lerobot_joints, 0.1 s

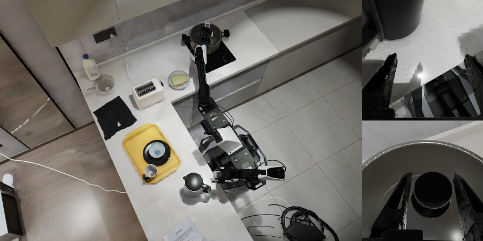R joints -123 150 -100 -19 11 17, -312 -887 171, -46 -82 -33, -87 49 -1, 45. L joints -30 53 -24 -8 1 -1, 245 218 117, 59 -46 -66, -44 -87 21, 73. Camera 661 593 1967, -20 -40 -89, -89 45 0
{"right_j1.pos": -122.6, "right_j2.pos": 149.9, "right_j3.pos": -100.0, "right_j4.pos": -19.2, "right_j5.pos": 11.4, "right_j6.pos": 17.0, "right_grip.pos": 44, "left_j1.pos": -29.6, "left_j2.pos": 52.6, "left_j3.pos": -24.3, "left_j4.pos": -7.5, "left_j5.pos": 1.5, "left_j6.pos": -0.6, "left_grip.pos": 73}

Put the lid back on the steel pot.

{"right_j1.pos": -122.4, "right_j2.pos": 150.4, "right_j3.pos": -99.9, "right_j4.pos": -19.0, "right_j5.pos": 11.6, "right_j6.pos": 16.9, "right_grip.pos": 65, "left_j1.pos": -29.6, "left_j2.pos": 52.6, "left_j3.pos": -24.3, "left_j4.pos": -7.5, "left_j5.pos": 1.5, "left_j6.pos": -0.6, "left_grip.pos": 73}
